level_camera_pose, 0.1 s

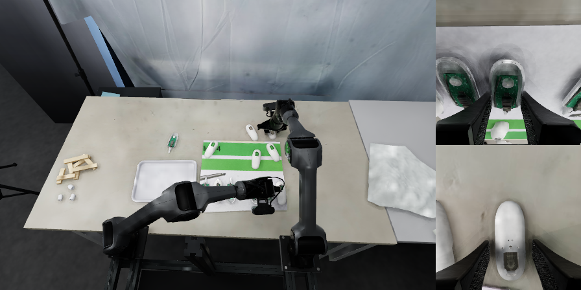R 242 918 688, -3 98 22, 99 -1 17, 52. L 137 909 387, 1 93 38, -100 0 4, 37. Camera 931, -1 83 55, 100 1 0
R561730422497598522599499517052 L534727347501593538400500504037

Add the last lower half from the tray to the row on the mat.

R560731422497598521599499517031 L534727347501593538400500503050
